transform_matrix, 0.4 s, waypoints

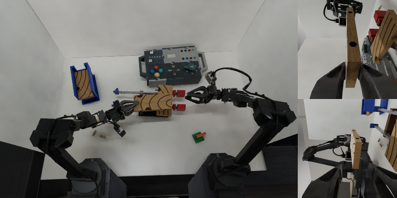R 322 -158 231, 1 100 0, 7 0 -100, 42. L 298 81 218, 37 -93 -1, -1 0 -100, 16. Camera -20 32 1017, 39 -1 -92, -4 -100 -1
right matrix: 0.997 0.073 0.005 0.322 -0.005 -0.001 1.000 -0.158 0.073 -0.997 0.000 0.231; gripper: 0.042
left matrix: -0.931 -0.008 0.365 0.298 -0.365 0.004 -0.931 0.081 0.006 -1.000 -0.006 0.218; gripper: 0.016

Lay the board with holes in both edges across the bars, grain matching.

right matrix: 0.999 0.040 -0.003 0.313 0.003 -0.002 1.000 -0.137 0.040 -0.999 -0.002 0.226
left matrix: -0.933 0.008 0.359 0.301 -0.359 0.001 -0.933 0.078 -0.008 -1.000 0.002 0.221; gripper: 0.000
